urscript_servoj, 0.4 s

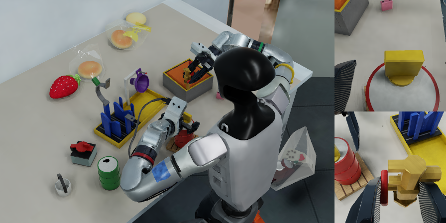R joints -62 -74 38 0 54 28 67, 306 -101 176, 13 84 -53, 99 -15 -1, 30. L joints -36 63 -36 -40 -60 31 -18, 216 -8 118, 15 -90 -41, -98 -18 2, 81. Camera -424 649 1089, 52 -47 -72, -67 -74 0
servoj([-1.0768, -1.2908, 0.6551, -0.0071, 0.9501, 0.4885, 1.1671]) # right
rq_move(161) # right
servoj([-0.6209, 1.0930, -0.6206, -0.6909, -1.0476, 0.5482, -0.3162]) # left
rq_move(5) # left

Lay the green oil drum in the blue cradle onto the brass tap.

rq_move(199) # right
servoj([-0.5026, 1.3936, -0.3784, -0.7615, -1.2676, 0.4494, -0.3994]) # left
rq_move(1) # left
